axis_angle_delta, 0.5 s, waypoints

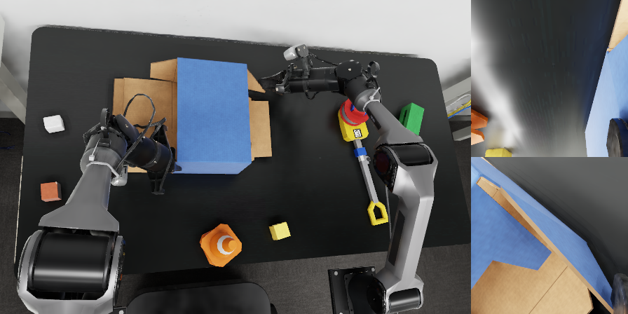R 543 -133 47, 23 75 -62, 53 -63 -57, 0. L 329 116 72, -8 -53 -84, 99 -13 -1, 3. Camera 163 197 850, 22 -27 -94, -12 -96 25

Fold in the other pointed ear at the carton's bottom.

right position: -4.1 4.7 0.1; rotation: -0.12 -0.99 0.08 1.6
left position: -0.1 -0.4 0.2; rotation: -0.48 -0.36 -0.80 1.2; gripper: 0.0
